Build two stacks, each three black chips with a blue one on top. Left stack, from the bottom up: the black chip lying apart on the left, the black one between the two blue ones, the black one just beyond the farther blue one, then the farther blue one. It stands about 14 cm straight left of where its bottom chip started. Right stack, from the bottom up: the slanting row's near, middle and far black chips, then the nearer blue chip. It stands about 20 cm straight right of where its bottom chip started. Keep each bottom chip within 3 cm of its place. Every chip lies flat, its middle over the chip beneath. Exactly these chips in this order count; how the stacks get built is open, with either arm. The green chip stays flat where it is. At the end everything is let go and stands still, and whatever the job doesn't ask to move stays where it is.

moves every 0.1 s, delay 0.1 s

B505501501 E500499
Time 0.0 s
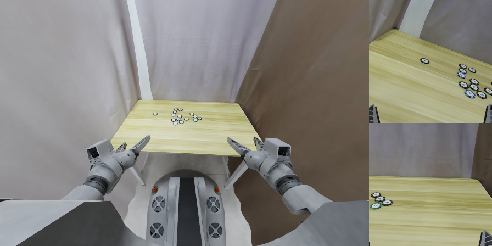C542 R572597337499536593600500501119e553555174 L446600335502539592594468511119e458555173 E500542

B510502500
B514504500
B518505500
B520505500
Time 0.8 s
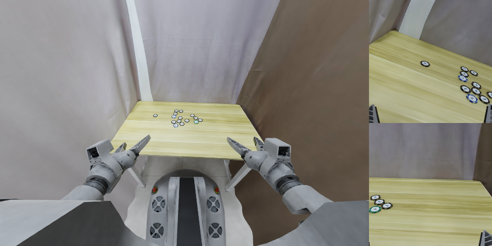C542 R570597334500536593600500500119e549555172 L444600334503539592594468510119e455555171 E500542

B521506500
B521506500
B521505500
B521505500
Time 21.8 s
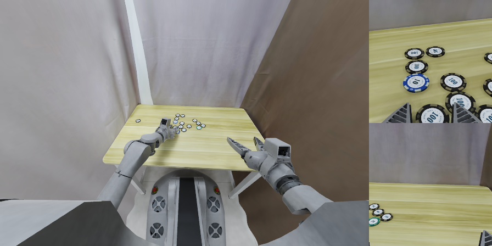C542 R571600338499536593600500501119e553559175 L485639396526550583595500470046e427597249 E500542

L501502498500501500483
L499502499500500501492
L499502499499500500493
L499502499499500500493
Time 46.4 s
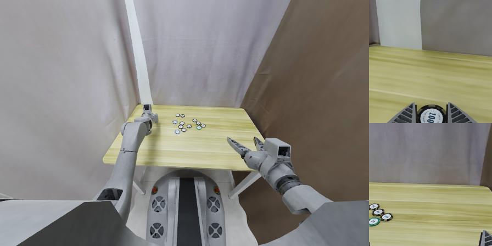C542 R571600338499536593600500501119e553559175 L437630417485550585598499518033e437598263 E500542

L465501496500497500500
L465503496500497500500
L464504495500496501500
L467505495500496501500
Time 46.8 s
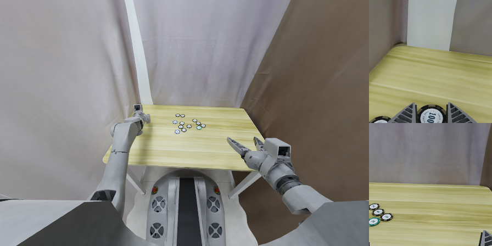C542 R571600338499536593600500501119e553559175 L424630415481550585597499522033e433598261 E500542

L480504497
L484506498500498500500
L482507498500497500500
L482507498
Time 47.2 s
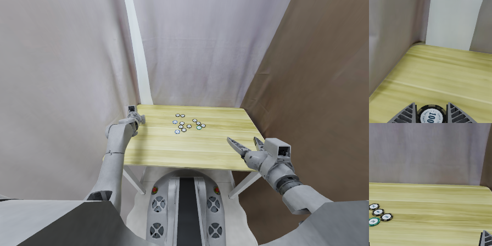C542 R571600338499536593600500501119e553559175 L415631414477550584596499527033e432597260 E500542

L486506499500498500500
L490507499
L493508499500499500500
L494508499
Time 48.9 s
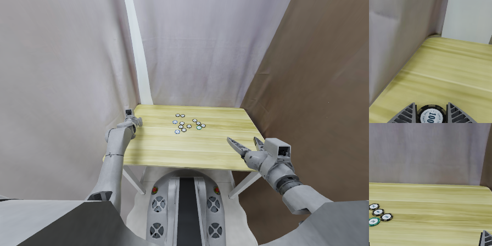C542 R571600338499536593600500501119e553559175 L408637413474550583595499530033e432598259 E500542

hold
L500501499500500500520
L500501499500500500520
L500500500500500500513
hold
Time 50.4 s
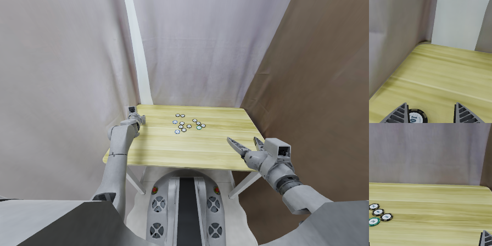C542 R571600338499536593600500501119e553559175 L417631412474549583595499530051e436599259 E500542

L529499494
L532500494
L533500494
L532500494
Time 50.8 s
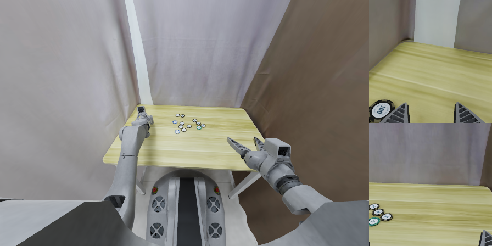C542 R571600338499536593600500501119e553559175 L431630411474549583595499530051e443600258 E500542

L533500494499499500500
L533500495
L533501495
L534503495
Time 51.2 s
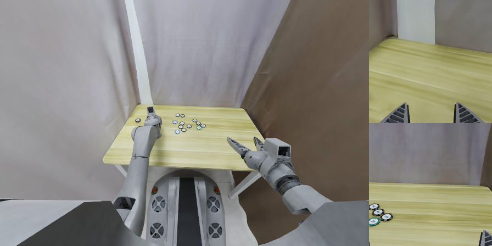C542 R571600338499536593600500501119e553559175 L445629409474550583595500530051e450600259 E500542

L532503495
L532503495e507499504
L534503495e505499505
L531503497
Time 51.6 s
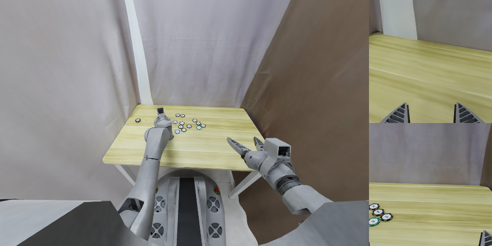C542 R571600338499536593600500501119e553559175 L459630407474550583595500530051e456600259 E500542

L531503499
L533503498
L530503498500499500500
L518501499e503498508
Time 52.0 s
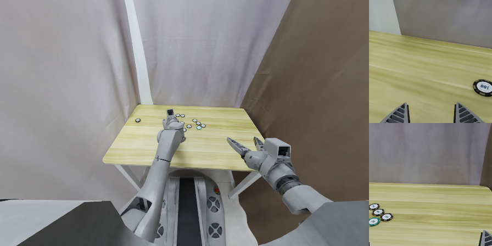C542 R571600338499536593600500501119e553559175 L472632407474550582595500530051e461599260 E500542

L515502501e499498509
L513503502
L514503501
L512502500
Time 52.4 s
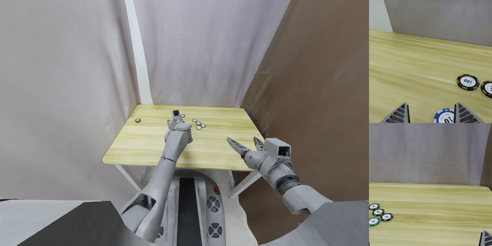C542 R571600338499536593600500501119e553559175 L480633407473550582595500531051e463598263 E500542

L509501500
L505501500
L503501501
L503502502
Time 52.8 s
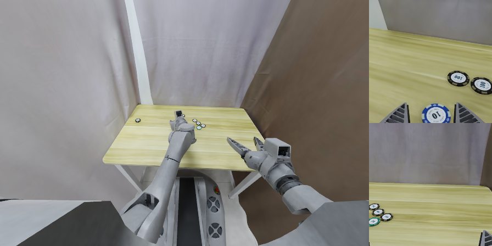C542 R571600338499536593600500501119e553559175 L483634407474550582595500531051e464598263 E500542

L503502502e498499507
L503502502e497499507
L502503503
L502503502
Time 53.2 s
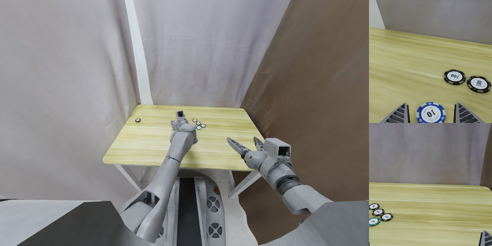C542 R571600338499536593600500501119e553559175 L485635407473550582595500531051e464597265 E500542

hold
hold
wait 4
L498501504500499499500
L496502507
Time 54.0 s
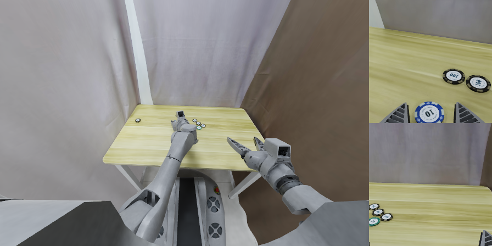C542 R571600338499536593600500501119e553559175 L485635408473550582595500531051e464597266 E500542

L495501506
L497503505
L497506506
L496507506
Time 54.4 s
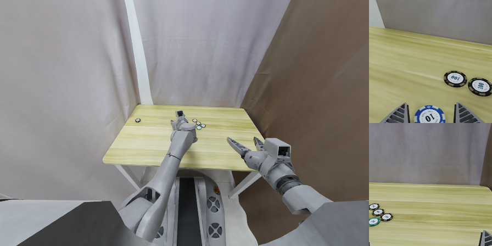C542 R571600338499536593600500501119e553559175 L484636410473550582595499532051e464597267 E500542

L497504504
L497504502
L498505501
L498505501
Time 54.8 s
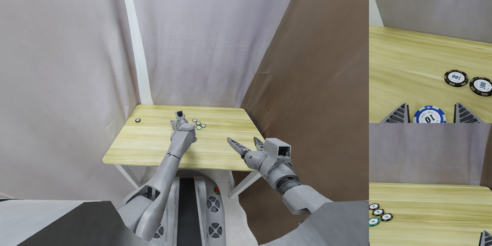C542 R571600338499536593600500501119e553559175 L483638411473550582595499532051e463597268 E500542

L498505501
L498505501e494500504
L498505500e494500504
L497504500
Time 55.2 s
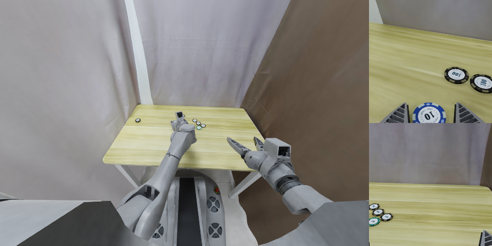C542 R571600338499536593600500501119e553559175 L484639412473550582595499532051e462597269 E500542

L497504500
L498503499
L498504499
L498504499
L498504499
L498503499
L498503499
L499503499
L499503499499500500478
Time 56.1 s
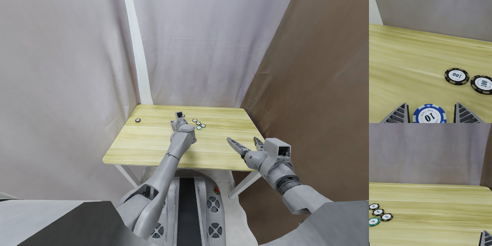C542 R571600338499536593600500501119e553559175 L483639412473550582595499532051e461597269 E500542

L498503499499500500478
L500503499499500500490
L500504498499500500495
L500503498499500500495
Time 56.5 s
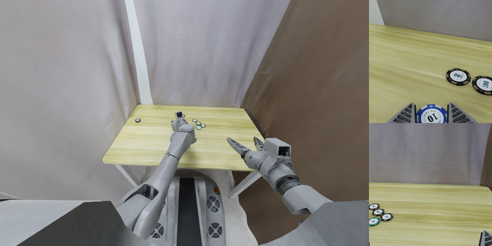C542 R571600338499536593600500501119e553559175 L483639412473550582595499532035e462597269 E500542

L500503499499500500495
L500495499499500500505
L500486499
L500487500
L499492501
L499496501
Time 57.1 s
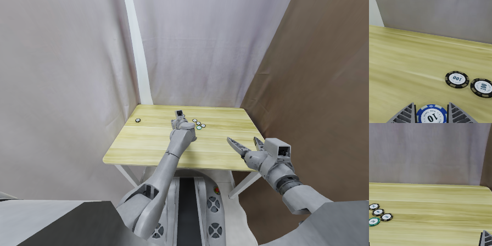C542 R571600338499536593600500501119e553559175 L483637411473551582595499532035e462596270 E500542

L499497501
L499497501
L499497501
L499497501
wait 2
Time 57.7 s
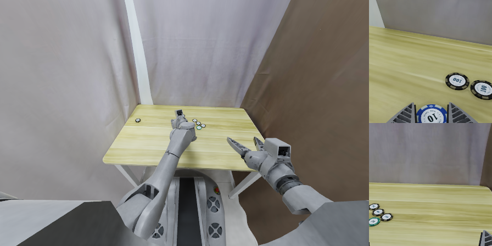C542 R571600338499536593600500501119e553559175 L483636411473551582595499532035e462596269 E500542

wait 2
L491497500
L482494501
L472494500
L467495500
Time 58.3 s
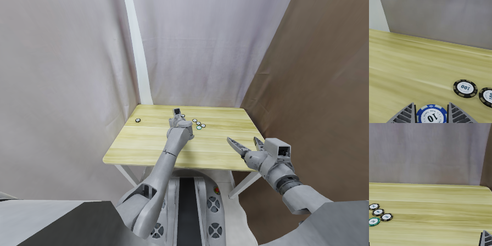C542 R571600338499536593600500501119e553559175 L478634412472550582594499533035e460597269 E500542

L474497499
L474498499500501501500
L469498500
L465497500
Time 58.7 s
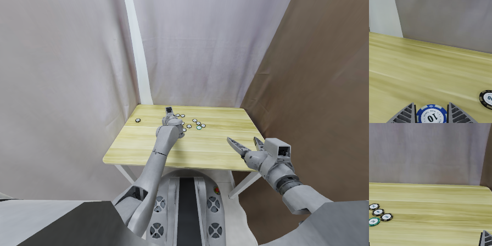C542 R571600338499536593600500501119e553559175 L466631412472550582595499532035e454598267 E500542

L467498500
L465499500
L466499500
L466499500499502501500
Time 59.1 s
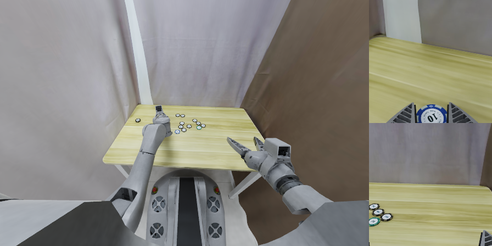C542 R571600338499536593600500501119e553559175 L450629413472550582595499533035e445598265 E500542

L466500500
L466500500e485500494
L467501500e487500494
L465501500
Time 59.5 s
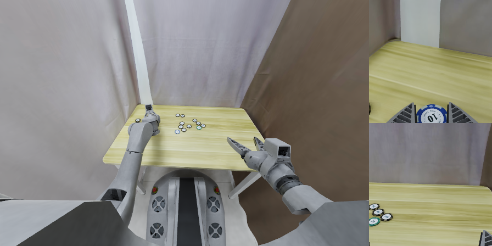C542 R571600338499536593600500501119e553559175 L436629413473550582595499531035e438598263 E500542

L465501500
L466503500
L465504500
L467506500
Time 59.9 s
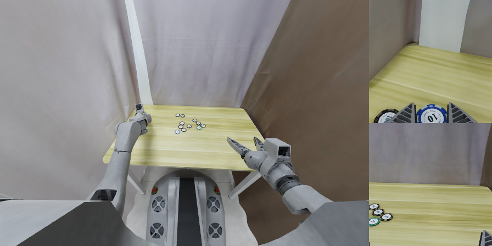C542 R571600338499536593600500501119e553559175 L423628413473550582595499531035e433597262 E500542

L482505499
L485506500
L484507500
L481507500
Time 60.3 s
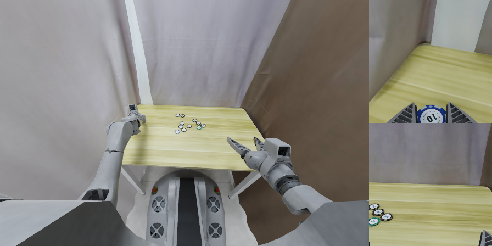C542 R571600338499536593600500501119e553559175 L415630413473551582595500531033e428596261 E500542

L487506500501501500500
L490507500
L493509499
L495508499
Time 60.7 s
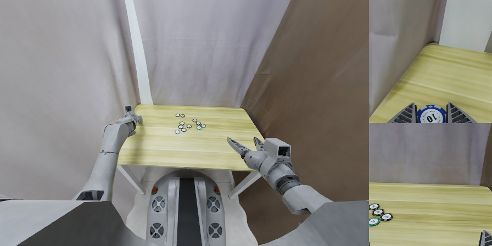C542 R571600338499536593600500501119e553559175 L409632413474550583595500530033e425595260 E500542

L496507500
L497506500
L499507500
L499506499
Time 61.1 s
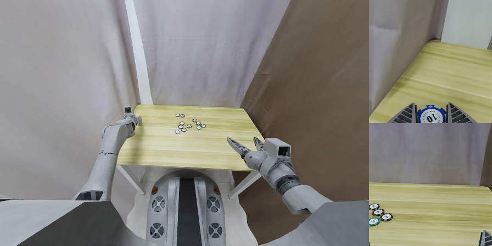C542 R571600338499536593600500501119e553559175 L408634414474550583595499530033e424595259 E500542

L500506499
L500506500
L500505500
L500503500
